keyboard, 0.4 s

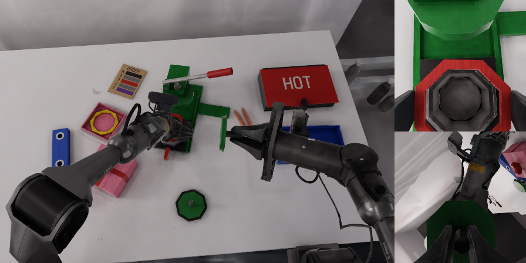R 80 570 259, -90 24 37, -6 76 -64, 12. L -79 784 385, 14 86 49, 97 -2 -23, 81. Camera 860, 0 91 42, 100 0 0

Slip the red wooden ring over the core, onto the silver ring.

R> x12 L> a1 f10 s1 k1 j1 x11
